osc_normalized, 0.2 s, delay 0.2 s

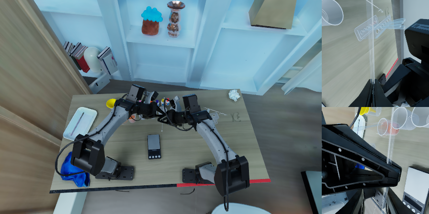R 237 -9 198, 8 85 -53, 16 -53 -83, 28. L 273 -11 196, 6 -84 -54, -15 -55 82, 3. Camera -105 -13 987, 47 1 -88, 4 -100 1

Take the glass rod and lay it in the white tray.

[-0.008, -0.032, 0.024, 0.013, -0.134, 0.009, -0.46, -0.017, 0.192, -0.019, 0.089, -0.027, 0.041, 1.00]
